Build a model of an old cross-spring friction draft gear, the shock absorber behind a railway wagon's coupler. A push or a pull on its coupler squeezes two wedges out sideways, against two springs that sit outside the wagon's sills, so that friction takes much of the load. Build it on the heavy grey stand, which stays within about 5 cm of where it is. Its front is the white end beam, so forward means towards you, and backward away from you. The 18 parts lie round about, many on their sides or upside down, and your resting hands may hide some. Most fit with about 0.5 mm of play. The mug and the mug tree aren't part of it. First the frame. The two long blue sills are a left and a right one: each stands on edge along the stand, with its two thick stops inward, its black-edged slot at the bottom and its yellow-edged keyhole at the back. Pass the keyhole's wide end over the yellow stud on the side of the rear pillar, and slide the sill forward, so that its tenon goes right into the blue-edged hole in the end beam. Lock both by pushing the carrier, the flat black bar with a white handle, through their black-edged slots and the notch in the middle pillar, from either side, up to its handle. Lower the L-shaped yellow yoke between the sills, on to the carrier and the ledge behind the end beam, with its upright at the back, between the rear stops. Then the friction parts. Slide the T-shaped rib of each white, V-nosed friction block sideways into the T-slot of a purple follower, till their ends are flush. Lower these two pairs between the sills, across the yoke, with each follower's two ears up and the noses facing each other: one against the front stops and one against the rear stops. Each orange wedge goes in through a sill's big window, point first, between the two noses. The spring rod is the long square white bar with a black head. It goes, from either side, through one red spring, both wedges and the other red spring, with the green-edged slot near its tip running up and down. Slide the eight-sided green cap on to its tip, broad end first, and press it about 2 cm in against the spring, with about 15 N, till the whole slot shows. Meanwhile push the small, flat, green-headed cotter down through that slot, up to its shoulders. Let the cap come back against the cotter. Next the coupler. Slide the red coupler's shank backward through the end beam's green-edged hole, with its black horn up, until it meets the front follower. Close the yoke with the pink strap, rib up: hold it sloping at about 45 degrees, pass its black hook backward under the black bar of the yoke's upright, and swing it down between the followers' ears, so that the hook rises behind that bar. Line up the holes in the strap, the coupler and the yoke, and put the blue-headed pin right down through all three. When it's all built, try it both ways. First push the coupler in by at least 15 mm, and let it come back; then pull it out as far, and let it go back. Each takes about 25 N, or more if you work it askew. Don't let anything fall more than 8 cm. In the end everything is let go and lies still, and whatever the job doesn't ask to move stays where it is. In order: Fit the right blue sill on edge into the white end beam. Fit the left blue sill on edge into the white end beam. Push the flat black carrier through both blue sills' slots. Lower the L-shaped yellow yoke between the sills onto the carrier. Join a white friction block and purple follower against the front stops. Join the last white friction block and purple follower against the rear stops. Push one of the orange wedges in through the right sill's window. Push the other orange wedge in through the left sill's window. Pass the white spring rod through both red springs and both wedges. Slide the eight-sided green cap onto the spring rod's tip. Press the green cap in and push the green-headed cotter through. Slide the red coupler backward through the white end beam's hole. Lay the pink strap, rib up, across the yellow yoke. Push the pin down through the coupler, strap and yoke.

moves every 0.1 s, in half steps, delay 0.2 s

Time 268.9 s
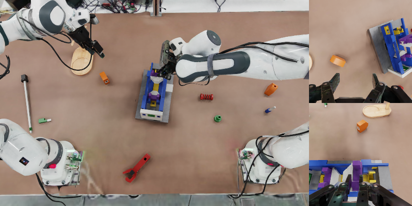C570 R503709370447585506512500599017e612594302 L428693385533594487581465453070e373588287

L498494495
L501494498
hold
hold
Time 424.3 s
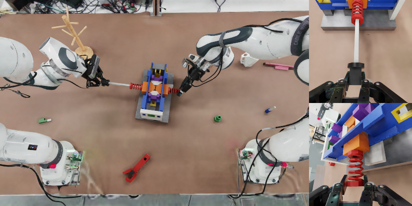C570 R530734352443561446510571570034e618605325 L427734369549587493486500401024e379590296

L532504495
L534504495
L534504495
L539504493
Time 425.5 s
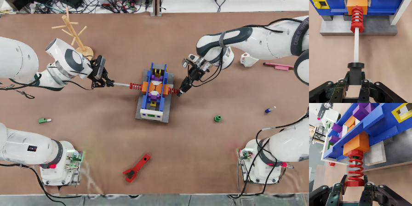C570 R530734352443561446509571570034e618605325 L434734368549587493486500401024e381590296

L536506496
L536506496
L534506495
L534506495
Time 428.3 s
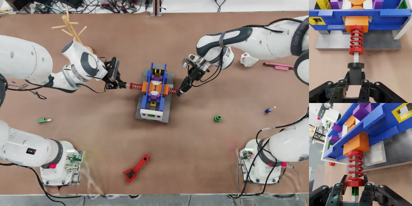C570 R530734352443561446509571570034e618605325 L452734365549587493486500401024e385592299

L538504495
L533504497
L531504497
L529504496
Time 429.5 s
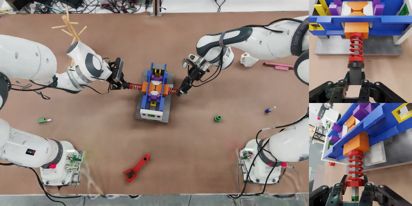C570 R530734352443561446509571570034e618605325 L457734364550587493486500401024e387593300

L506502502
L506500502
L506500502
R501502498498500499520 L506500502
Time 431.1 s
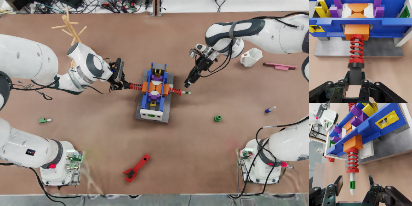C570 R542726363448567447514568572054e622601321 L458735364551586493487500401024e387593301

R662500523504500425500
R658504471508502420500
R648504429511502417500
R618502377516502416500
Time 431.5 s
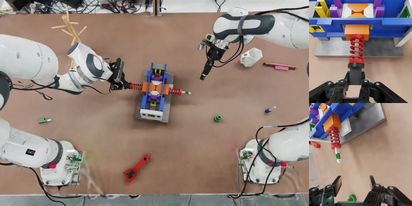C570 R566724373473582449534557574059e624598317 L458735364551586494487500401024e387593301

R597500340520502418500
R553500321526502424500
R518500317530502430500
R500508338529500445500
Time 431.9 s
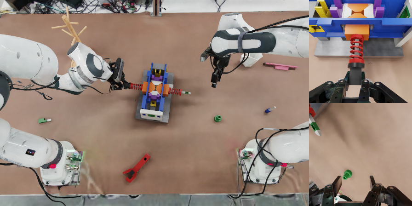C570 R581725359509589455555534577059e623593305 L458735364551586494487500401024e387593301

R496516360525500456500
R510532403517500470500
R523544436512500479500
R529548466509500488500
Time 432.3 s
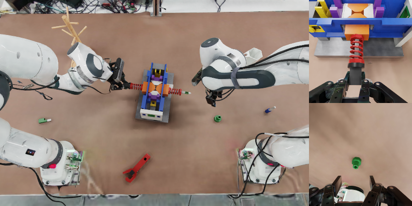C570 R579724335534588465561508579059e621589291 L458735364551586494487500401024e387593301

R531548479505500493500
R524536487
R516526491
R510518495
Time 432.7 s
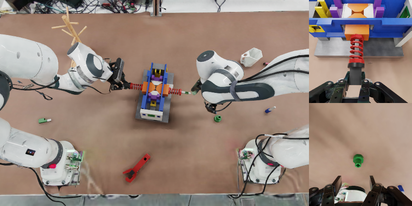C570 R582729329538587469561501579059e621589289 L458735364551586494487500401024e387593301

R507516498
R507514498
R508514496
R504512495
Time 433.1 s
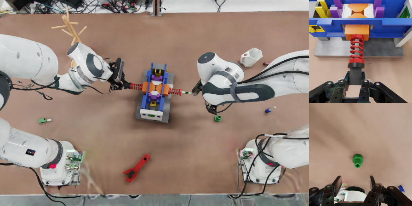C570 R583730328539587469561501579059e621589289 L458735364551586494487500401024e387593301

R501508496
R499504497
hold
hold
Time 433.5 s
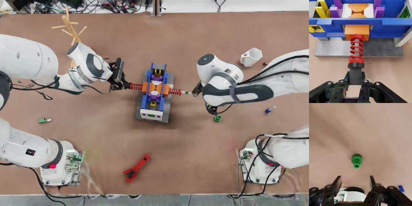C570 R584732328540586469561500579059e620589290 L458735364551586494487500401024e387593301

R497496501
R499496502
R499496504
R499496504
R499496504
R499496502
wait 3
R508524495500510500500
R516552491500518500500
R520572486500524500500
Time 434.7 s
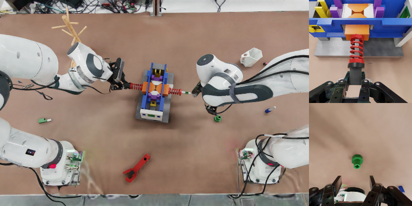C570 R583732328540587470561500579059e620589291 L458735364551586494487500401024e387593301

R524586481496528500500
R525580479496522500500
R522568480496514500500
R518554481496508500500
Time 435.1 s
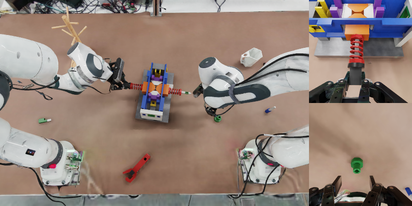C570 R585739327537587467568498573059e619590294 L458735364551586494487500401024e387593301

R517544483
R518536485
R519532488
R519530490
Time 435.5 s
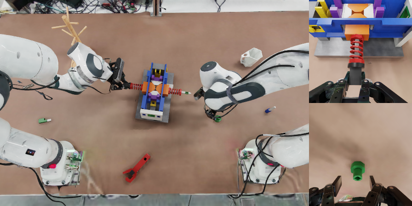C570 R587746324535587464571500570059e617592300 L458735364551586494487500401024e387593301

R519530490
R518528492
R516526491
R515522493498502499495
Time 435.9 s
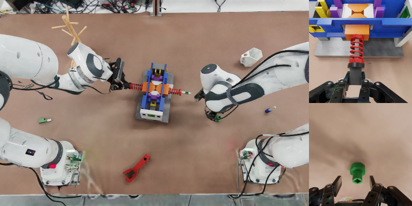C570 R588749323535587465571500570059e616593301 L458735364551586494487500401024e387593301

R514518492500502500495
R513516494500502500489
R513514494500502500494
R512514496498502499489
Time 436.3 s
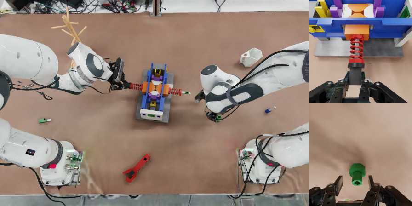C570 R588751323535587464571500570054e616593303 L458735364551586494487500401024e387593301

R512512496498502499495
R510510497498502499489
R505508498499502502494
R503504499499500502460
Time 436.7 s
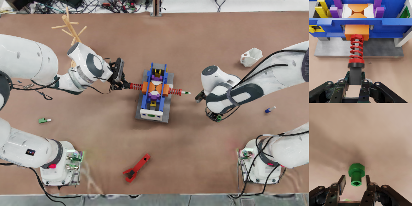C570 R589751322535586464572500570043e616593303 L458735364551586494487500401024e387593301

R500500500500500500463
R500498500500500500464
R499496502500500500477
R497496501500500500477
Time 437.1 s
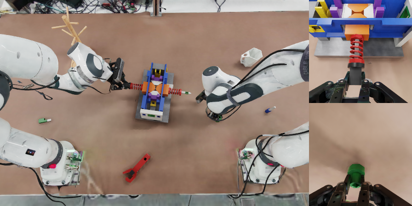C570 R590753322535586464572500569023e615594304 L458735364551586494487500401024e387593301

R497496501500500500477
R497496501
R497496501
R497496501
R497496501
R497496501
R497496501
R497496501
R497496501
R497496501
R497496501
R497498501
R497498501
R497480501
R497462501
R497434501499500504490
R498408499498500506490
R487392506493500530490
R476386513491502552490
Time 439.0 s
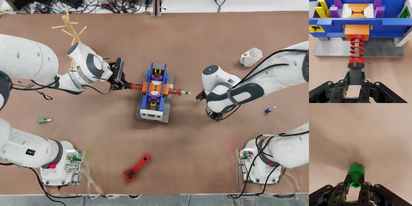C570 R590749323535586463573500569022e618592299 L458735364551586494487500401024e387593301

R464406527492502574490
R464428540493504583490
R461450543495504588490
R454468545499504589490
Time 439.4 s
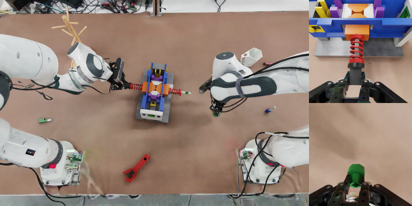C570 R584736327513590459571520567022e623588289 L458735364551586494487500401024e387593301

R449478545504506589490
R449480547506506588490
R446478548510508589490
R445478552512508590490
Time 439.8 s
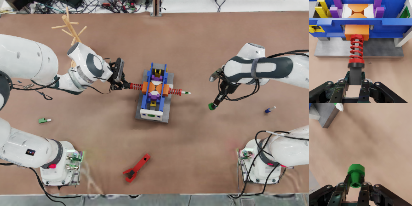C570 R577730333471586458557551564022e629587285 L458735364551586494487500401024e387593301

R439476556512510590490
R434476563513512592490
R430486568516514585490
R429500572516514578490
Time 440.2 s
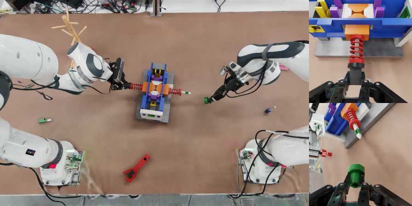C570 R569727340434567465534567566022e630588291 L458735364551586494487500401024e387593301

R438524558513512558490
R446544544511510540490
R456550533508506524490
R461544524505504515490
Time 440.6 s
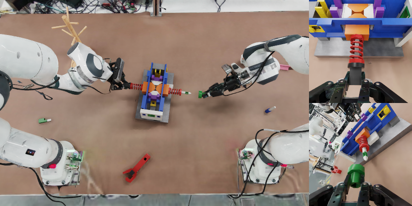C570 R561726347413542473514572568022e628593306 L458735364551586494487500401024e387593301

R468524518505502510490
R473506516505502510490
R478494513505502508490
R481490512505502508490
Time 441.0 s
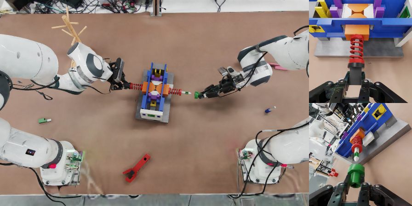C570 R558734348411538475511572569022e625598317 L458735364551586494487500401024e387593301

R483490511505504508490
R484490509504504508490
R487494506504502506490
R490498503
